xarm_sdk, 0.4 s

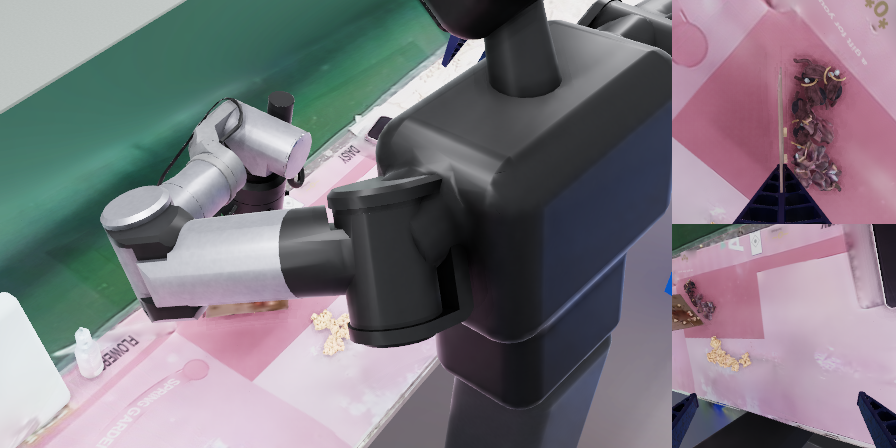R 333 -342 252, 20 57 -80, 0 -81 -58, 103. L 352 122 85, 11 14 -98, 79 -61 0, 1. Camera -409 705 1162, 49 -51 -71, -72 -70 0
right.set_servo_cartesian([332.6, -342.4, 251.8, -144.0, -9.1, -6.7])
right.set_gripper_position(846)
left.set_servo_cartesian([352.4, 121.5, 84.8, -179.9, -10.4, 52.3])
left.set_gripper_position(7)

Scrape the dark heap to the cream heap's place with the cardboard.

right.set_servo_cartesian([332.5, -342.4, 251.7, -143.9, -9.1, -6.7])
right.set_gripper_position(850)
left.set_servo_cartesian([309.3, 127.6, 144.6, -180.2, -10.0, 32.9])
left.set_gripper_position(0)
